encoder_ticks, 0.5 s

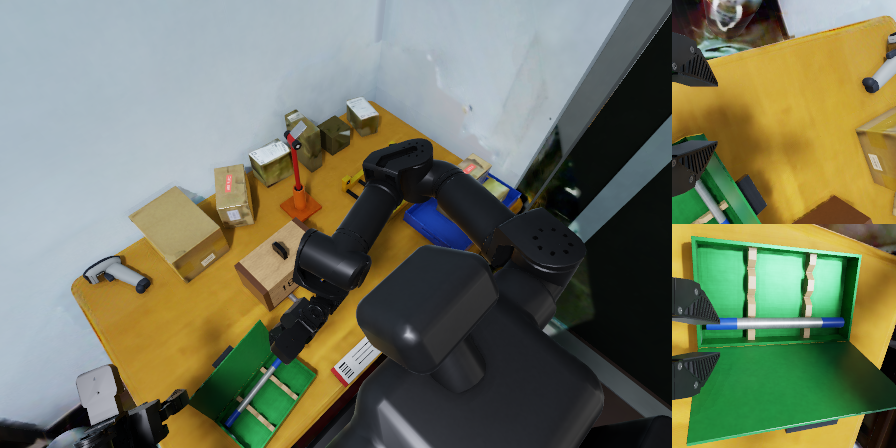R joints -83 -21 96 -125 -79 65 -17, 303 107 94, 20 41 -89, 95 14 27, 27. L joints -81 107 -66 -133 119 68 22, 334 352 221, 40 -14 -91, -34 -94 0, 52. Camera 21 188 1002, 41 -38 -83, -68 -73 0
1101,1811,3135,631,1153,2782,1853,27,1125,3267,1296,536,3407,2823,2295,52

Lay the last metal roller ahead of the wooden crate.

1132,1859,3128,663,1156,2813,1843,27,1125,3267,1296,536,3407,2823,2295,53
